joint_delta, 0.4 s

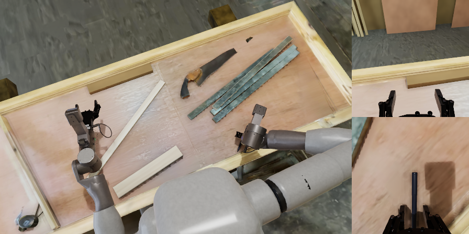R joints 5 86 -54 -128 130 -16 -61, 222 -364 14, 18 -19 -97, -74 -67 0, 32. L joints 0 8 2 -103 -7 28 -6, 571 225 168, 95 -16 -27, -16 -99 3, 70. Camera 72 30 1124, 31 -13 -94, -38 -93 0

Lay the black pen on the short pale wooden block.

R500501500499502500501480
